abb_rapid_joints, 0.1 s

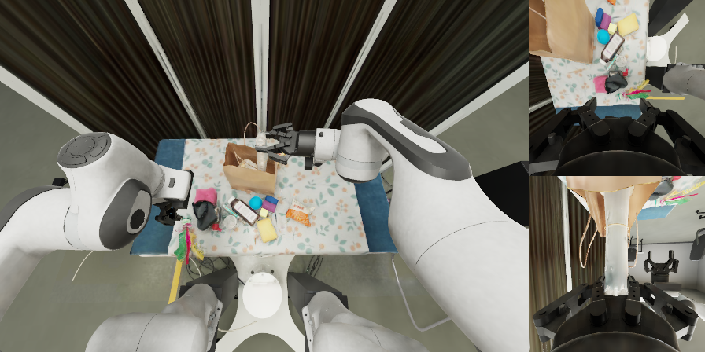R joints -5 -3 11 -131 90 105 8, 515 23 389, 12 98 -18, -99 12 0, 38. L joints 1 -41 1 -152 0 112 46, 333 262 313, 1 0 -100, -100 -1 -1, 85. Camera 208 -3 867, 38 3 -93, 5 -100 -1
T_ROB_R: MoveAbsJ [-5.3,-3.1,10.8,-131.1,89.9,105.4,8.4], vmax, fine, tool0;
T_ROB_R: g_MoveTo 37.6;
T_ROB_L: MoveAbsJ [1.1,-41.0,0.9,-152.1,0.5,111.7,46.0], vmax, fine, tool0;
T_ROB_L: g_MoveTo 85.0;

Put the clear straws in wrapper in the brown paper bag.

T_ROB_R: MoveAbsJ [-5.2,1.7,10.9,-132.3,91.2,106.2,2.0], vmax, fine, tool0;
T_ROB_R: g_MoveTo 0.0;
